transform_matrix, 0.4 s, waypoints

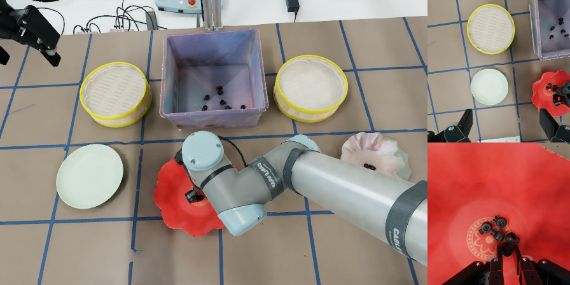R 376 22 19, 0 0 -100, 50 -87 0, 19. L 517 304 428, 0 0 -100, -12 -99 0, 89. Camera 187 -18 791, 41 3 -91, -3 -100 -5
right matrix: 0.866 0.500 0.000 0.376 0.500 -0.866 0.000 0.022 0.000 0.000 -1.000 0.019; gripper: 0.019
left matrix: 0.993 -0.121 -0.005 0.517 -0.121 -0.993 0.000 0.304 -0.005 0.000 -1.000 0.428; gripper: 0.089

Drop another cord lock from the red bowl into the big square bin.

right matrix: 0.866 0.500 -0.001 0.389 0.500 -0.866 -0.001 0.021 -0.001 0.000 -1.000 0.053; gripper: 0.000
left matrix: 0.993 -0.119 -0.003 0.517 -0.119 -0.993 0.000 0.304 -0.003 0.000 -1.000 0.428
